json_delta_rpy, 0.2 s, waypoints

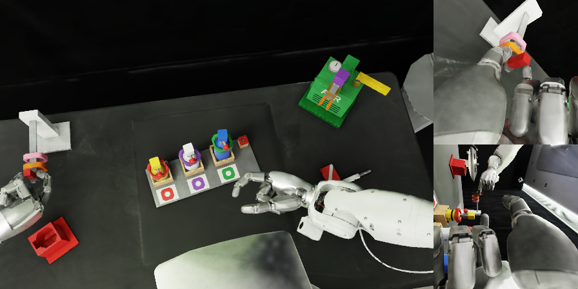R 322 -59 173, -25 97 1, -79 -20 58, 39, tips -54 -71 200, -51 -118 200, -27 -76 100, -7 -79 93, 14 -82 84. L 477 405 147, 96 -5 -27, -4 -100 4, 31, tips -47 75 196, -45 114 196, -26 77 98, -6 78 94, 16 80 88. Camera 170 25 1028, 32 -6 -94, -18 -98 0

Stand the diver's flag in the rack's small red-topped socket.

{"right": {"position": {"x": 0.2, "y": -0.4, "z": 0.2}, "rotation": {"roll": -0.1, "pitch": 0.1, "yaw": 0.1}, "grip": 0.42, "thumb": {"thumb_x": 0.2, "thumb_y": -0.6, "thumb_z": -0.1}, "index": {"index_x": 0.5, "index_y": 1.2, "index_z": -0.3}, "little": {"little_x": 0.1, "little_y": 0.1, "little_z": 0.1}}, "left": {"position": {"x": -13.6, "y": 1.1, "z": 14.3}, "rotation": {"roll": 0.3, "pitch": 0.0, "yaw": -0.7}, "grip": 0.34, "thumb": {"thumb_x": 0.1, "thumb_y": 0.2, "thumb_z": -0.1}, "index": {"index_x": 0.1, "index_y": -0.2, "index_z": -0.1}, "middle": {"middle_x": 0.0, "middle_y": -0.1, "middle_z": 0.1}, "little": {"little_x": 0.0, "little_y": -0.1, "little_z": 0.1}}}
